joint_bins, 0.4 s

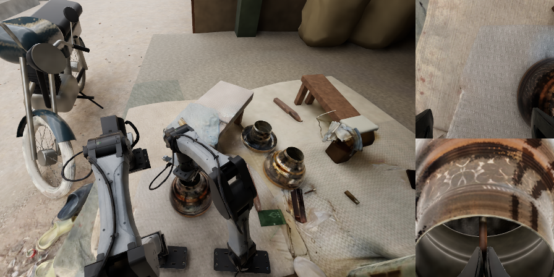R joints 40 107 94 -82 1 -20, 255 56 138, -6 -8 -100, 86 -50 -1, 5. L joints 23 68 83 -80 -2 -1, 220 247 266, 37 20 -91, 40 -91 -3, 79. Camera -120 -28 802, 67 3 -74, 5 -100 1

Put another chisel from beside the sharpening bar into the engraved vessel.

128 128 119 137 129 129 1 128 128 128 128 128 128 207
